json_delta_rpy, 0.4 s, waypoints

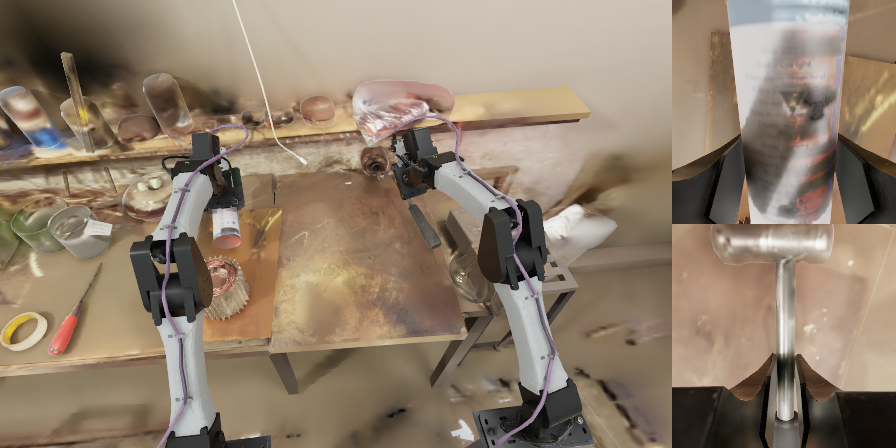R 592 -181 69, 63 9 -77, 23 -97 7, 14. L 575 318 101, 57 9 -82, 11 -99 -4, 65. Camera -94 65 807, 63 -4 -78, -10 -99 -3

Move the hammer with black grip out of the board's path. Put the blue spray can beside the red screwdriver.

{"right": {"position": {"x": 19.3, "y": -54.2, "z": -40.3}, "rotation": {"roll": -1.8, "pitch": 3.9, "yaw": -8.8}, "grip": 0.00}, "left": {"position": {"x": 1.4, "y": 106.0, "z": -22.5}, "rotation": {"roll": -1.8, "pitch": 0.4, "yaw": -12.6}, "grip": 0.28}}
